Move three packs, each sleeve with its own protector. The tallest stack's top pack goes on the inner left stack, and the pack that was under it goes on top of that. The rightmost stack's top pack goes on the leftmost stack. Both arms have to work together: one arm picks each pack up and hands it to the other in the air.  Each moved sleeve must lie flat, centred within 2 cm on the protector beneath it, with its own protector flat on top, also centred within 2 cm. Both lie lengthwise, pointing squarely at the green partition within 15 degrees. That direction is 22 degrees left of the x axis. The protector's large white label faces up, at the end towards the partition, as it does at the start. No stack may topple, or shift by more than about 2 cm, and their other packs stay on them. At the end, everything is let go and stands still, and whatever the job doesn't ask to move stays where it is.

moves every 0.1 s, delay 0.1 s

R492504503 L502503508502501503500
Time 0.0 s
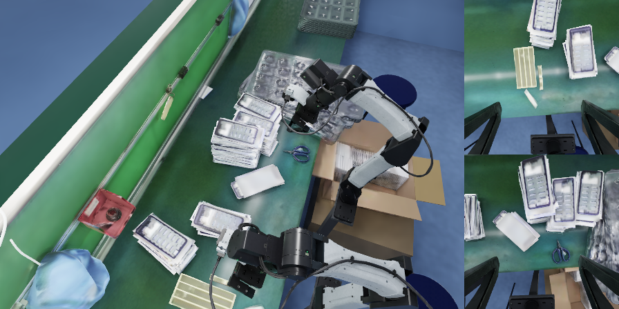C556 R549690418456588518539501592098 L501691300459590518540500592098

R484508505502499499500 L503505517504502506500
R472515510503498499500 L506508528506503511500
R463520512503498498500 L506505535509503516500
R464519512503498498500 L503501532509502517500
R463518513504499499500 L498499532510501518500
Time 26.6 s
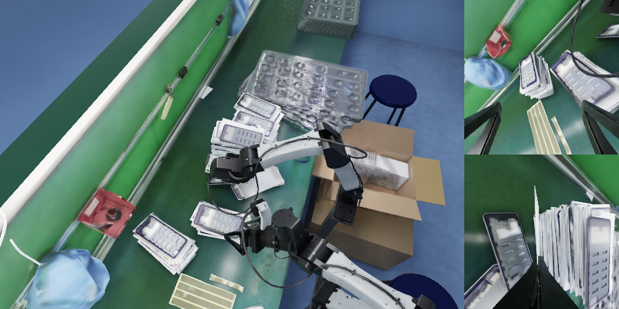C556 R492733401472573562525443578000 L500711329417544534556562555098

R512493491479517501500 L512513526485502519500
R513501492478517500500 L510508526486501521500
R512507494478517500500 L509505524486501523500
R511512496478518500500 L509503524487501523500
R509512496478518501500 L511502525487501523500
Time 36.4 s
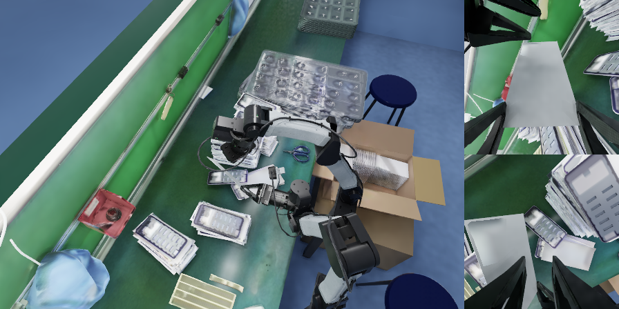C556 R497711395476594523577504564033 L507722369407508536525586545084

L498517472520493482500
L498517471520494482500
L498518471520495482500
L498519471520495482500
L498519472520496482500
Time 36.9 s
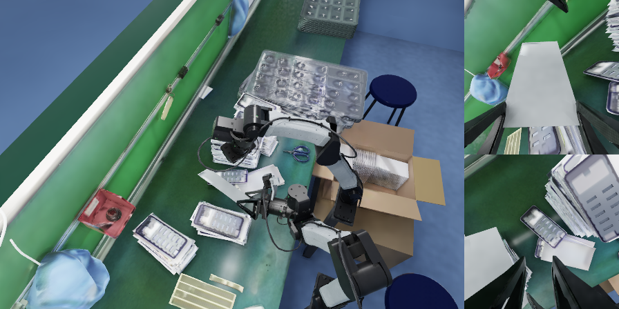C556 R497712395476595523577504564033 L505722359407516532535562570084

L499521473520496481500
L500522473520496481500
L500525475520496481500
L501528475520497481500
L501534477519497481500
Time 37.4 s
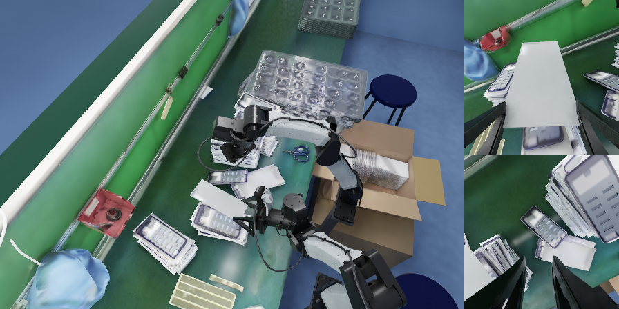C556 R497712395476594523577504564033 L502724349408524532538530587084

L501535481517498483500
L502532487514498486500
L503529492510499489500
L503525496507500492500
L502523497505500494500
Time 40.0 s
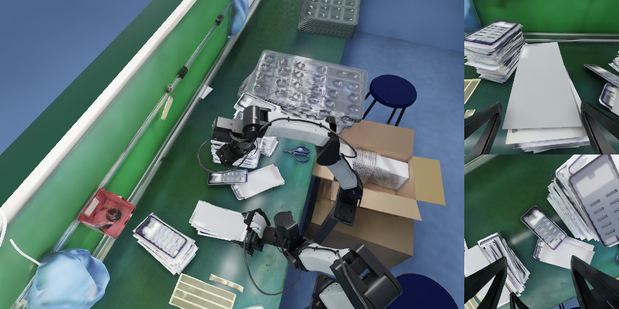C556 R496713395476594522572503569081 L501740341414536536537496593097

R479534499497475494500 L506484496
R479536498497475494500 L514473493499500498500
R479535497497475494500 L521466490499499496500
R482526495497479497500 L519473491497499495500
R482525496496479497500 L522478488495498492500
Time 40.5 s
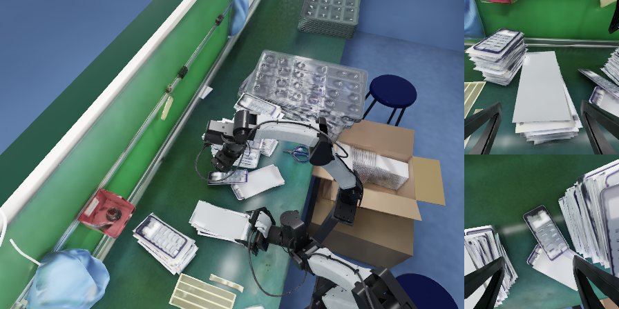C556 R491723396478596515551498586084 L505731340414534538538493592097

R480526497496478498500 L525485483491497489500
R483523498496482498500 L522490485492498491500
R482530499496480497500 L512494486494497494500
R480533499496478497500 L504505488494497496500
R478540501496479498500 L502505492494497497500
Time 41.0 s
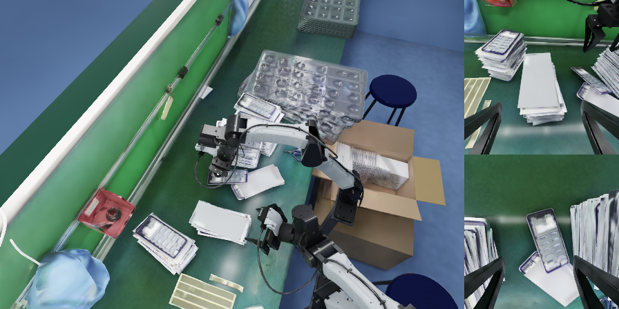C556 R486732397480598509530497595084 L512724337417542537538493592097

R481545502496481498500 L500499496497498499500
R485542502496484498500 L499495497
R488534500496488499500 L499493499
R489531499496491499500 L499493500
R492529499496493499500 L499495500
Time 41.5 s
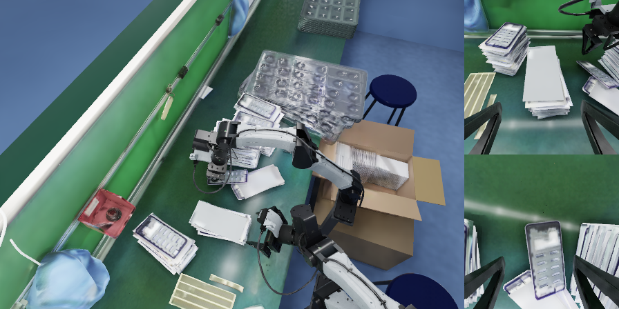C556 R481744399481598505512497599084 L513726335418546534536496593097

R493528499496494499500 L500497501
R495526499496496498500 L500498501
R495524499496496499500
R496522498496497498500
R496521498496497499500
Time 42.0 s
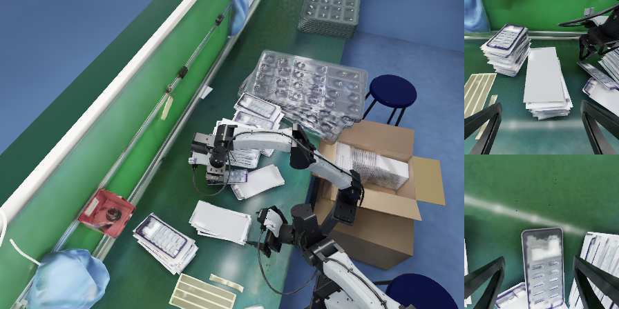C556 R479750400482598504506497600084 L513725335417546533535496593097

R496521498496498499500
R496520498496498499500
R498518497496498498500
R499517497495499498500
R500514496495499498500
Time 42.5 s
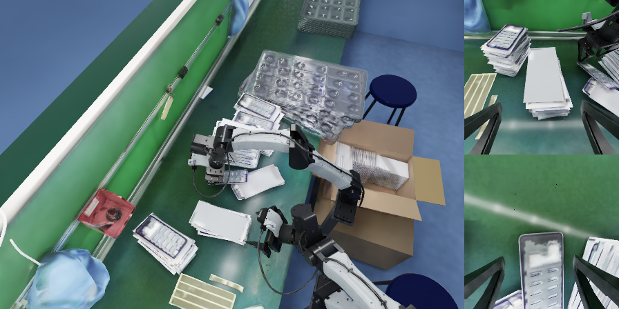C556 R478753401482598504504496600084 L513725335417546533535496593097

R499511496495499499500
R499511496496499499500
R499511496496500499500
R499510497496500499500
R500508498497500499500
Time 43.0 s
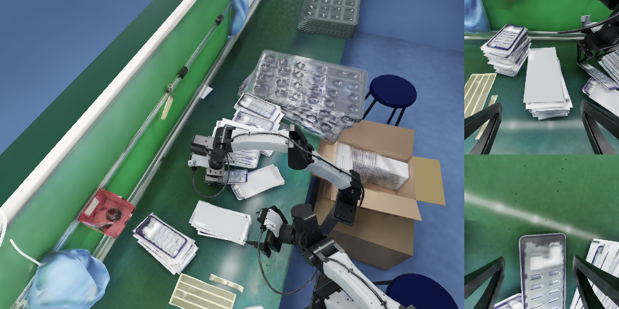C556 R478755400482598502503498600084 L513725335417545533535496593097

R500503499
R499498499
R499497499
R499497500
R499497500
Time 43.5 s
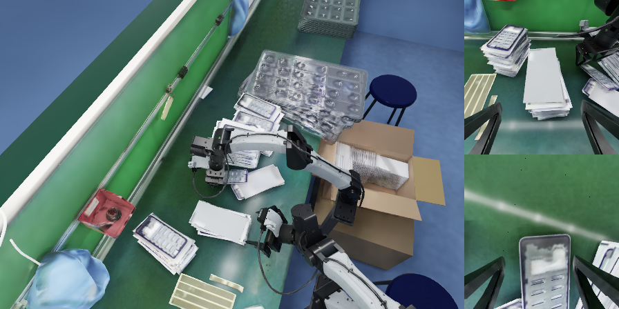C556 R478757400483599500503501600084 L513725335417545533535496593097

R499497500
R499497500
R499497500
R499497500
R499497500
R500498500
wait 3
R503504502
R505508503499500499500
R505512503
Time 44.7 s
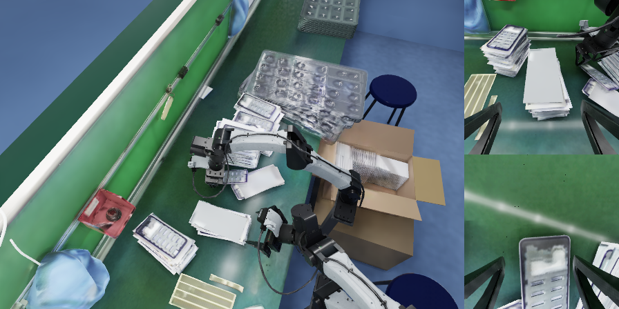C556 R479758400484599500503501600084 L513725335417545533535496593097

R501507504
R499505505
R498501503
R499502502
R499503502
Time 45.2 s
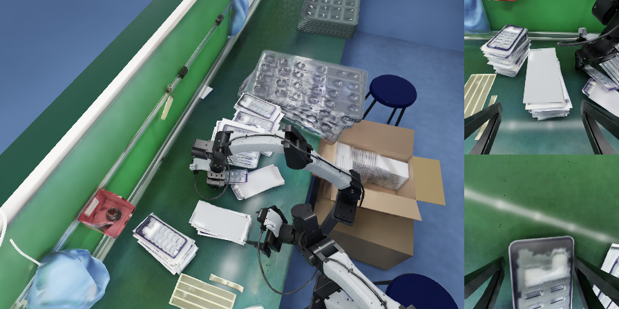C556 R479762401485599500504501600084 L513725335417545533535496593097

R501504502
R500504502
R501504501
R502504500
R502503500
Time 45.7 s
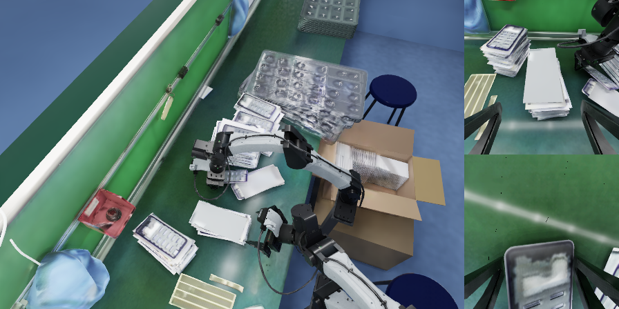C556 R479764401483599500504501600084 L513725335417545534535496593097

R503503500
R503503500
R503503499
R502503499
R502503499
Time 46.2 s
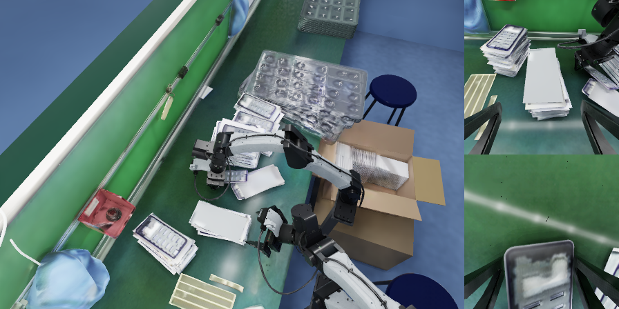C556 R479764401483599500503501600084 L513725335417545534535496593097

R502503500
R502503499
R502503499
R502503499
R502503499
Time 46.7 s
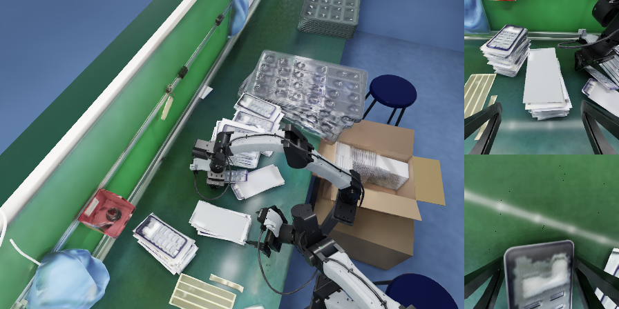C556 R479764402483598500503501600084 L513725335417545534535496593097

R502498499499500499509
R502494499499500499509
R502494500499500499505
R501493502
R499496502
R498499502
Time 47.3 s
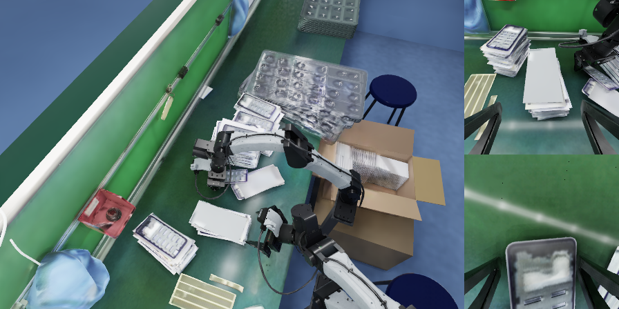C556 R480764401484599497503503600092 L513725335417545534535496593097

R497499501
R497500501
R498501501
R498501501
R497500501
